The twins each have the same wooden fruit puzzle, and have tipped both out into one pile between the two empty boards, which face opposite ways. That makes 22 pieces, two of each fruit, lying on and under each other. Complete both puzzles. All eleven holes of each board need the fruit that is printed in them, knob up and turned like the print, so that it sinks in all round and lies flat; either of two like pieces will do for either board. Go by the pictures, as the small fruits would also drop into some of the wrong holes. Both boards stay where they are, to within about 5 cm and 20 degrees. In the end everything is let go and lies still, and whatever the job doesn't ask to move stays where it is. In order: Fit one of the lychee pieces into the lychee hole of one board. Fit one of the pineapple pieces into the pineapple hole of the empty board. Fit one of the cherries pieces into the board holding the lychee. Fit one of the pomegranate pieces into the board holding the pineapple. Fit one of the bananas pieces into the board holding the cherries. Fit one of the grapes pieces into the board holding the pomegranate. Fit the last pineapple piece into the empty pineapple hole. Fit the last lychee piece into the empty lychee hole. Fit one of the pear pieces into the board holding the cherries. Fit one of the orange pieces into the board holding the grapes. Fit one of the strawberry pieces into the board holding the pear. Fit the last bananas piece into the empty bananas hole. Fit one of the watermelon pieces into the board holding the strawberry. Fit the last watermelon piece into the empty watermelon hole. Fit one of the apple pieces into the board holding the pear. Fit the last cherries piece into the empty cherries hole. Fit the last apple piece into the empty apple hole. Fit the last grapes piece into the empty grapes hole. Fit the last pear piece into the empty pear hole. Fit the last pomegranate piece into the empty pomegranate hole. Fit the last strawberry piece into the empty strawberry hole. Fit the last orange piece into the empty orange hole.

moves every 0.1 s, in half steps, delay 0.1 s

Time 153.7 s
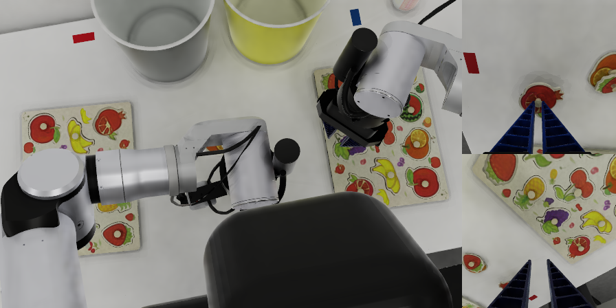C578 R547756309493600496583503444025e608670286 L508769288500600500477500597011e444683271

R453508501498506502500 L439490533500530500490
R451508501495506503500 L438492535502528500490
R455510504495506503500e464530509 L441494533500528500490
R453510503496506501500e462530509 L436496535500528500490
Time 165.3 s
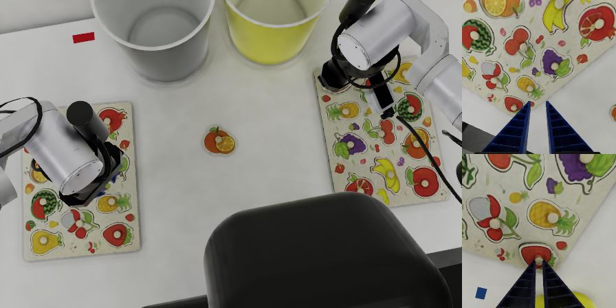C578 R552774344499600502416500446011e592686287 L444761288500600500564500577024e401664247

R502506498
R500510498
R500508498
R500504498
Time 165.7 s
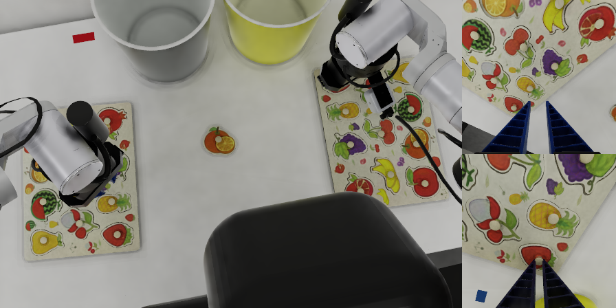C578 R552775344500600500415500447011e591686287 L444761288500600500564500577024e401664247

hold
hold
R502500498500500500515 L500486500500496500500
R502500498500500500515 L500474500500494500500
R502496498500500500512 L522474514500488500500
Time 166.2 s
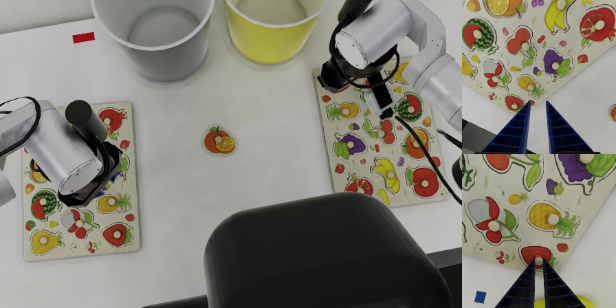C578 R552775343500600500416500446018e591686287 L443759288500600500562500578024e401664247

R500492500 L545480523500480500500
R500488500 L559490530502480500500
R500486500 L557500531500480500500
R502482502 L559506532500478500500
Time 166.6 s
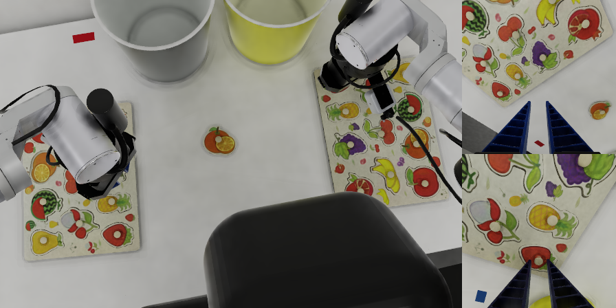C578 R553774343500600500416500446024e591686287 L452756292500600500551500586024e405665252

R502478502 L559508532500478500500
R504476499 L559512532500480500500
R507476495 L557514533502478500500
R512476490 L557514531502478500500e550534528
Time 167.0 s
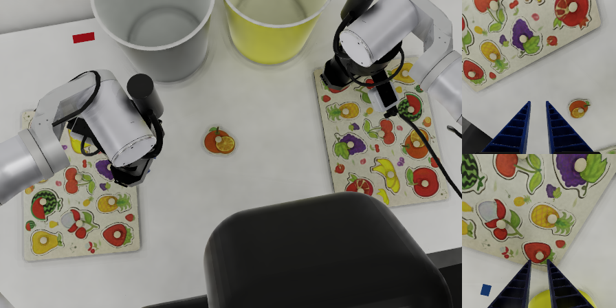C578 R553770343500600500416500446024e594684287 L465758299500600500536500593024e414670260

R514478489 L558516529500478502500e554536527
R512480488 L558518529498478500500
R512480488 L556518529500478500500
R512480490 L553518531502476500500
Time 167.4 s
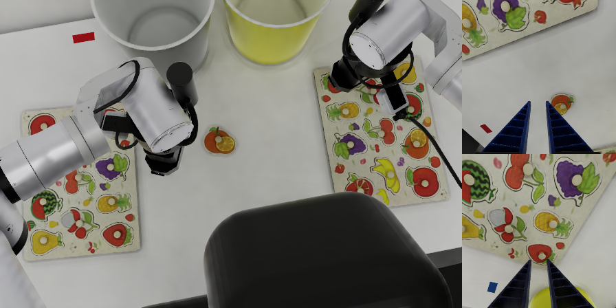C578 R556766340500600500416500446024e598683286 L477761305500600499520501598024e425676266

R512482492 L552520526500478500500
R510484492 L542520524500478502500
R510484492 L535518521500478502500
R510484492 L528518515500478500500
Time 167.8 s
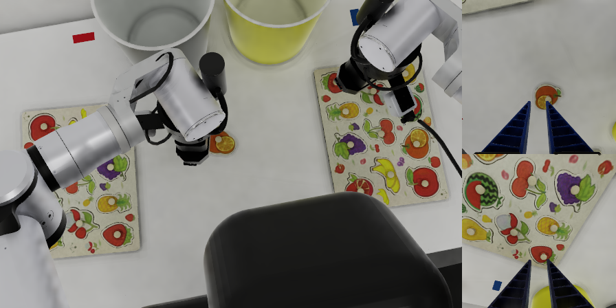C578 R558763338500600500416500446024e602681284 L487765310499600499503501600024e435679270

R512484492 L524516513500478500500
R510484492 L519514510500478500500
R509484494 L517514509500478500500
R507484493 L513512509502478500500
